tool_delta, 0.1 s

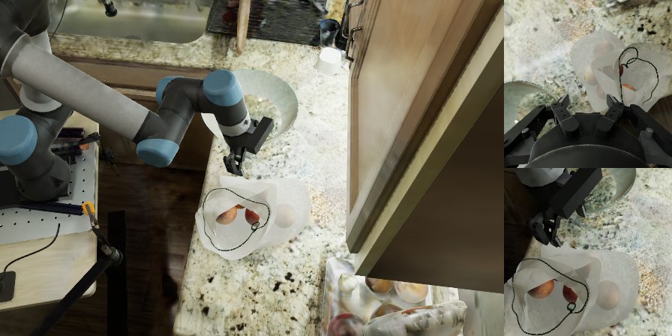R -10 978 627, 19 98 -2, -49 7 -87, 79. Camera 1121, 0 85 52, 100 0 0

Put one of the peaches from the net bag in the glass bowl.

R565523524496489480500
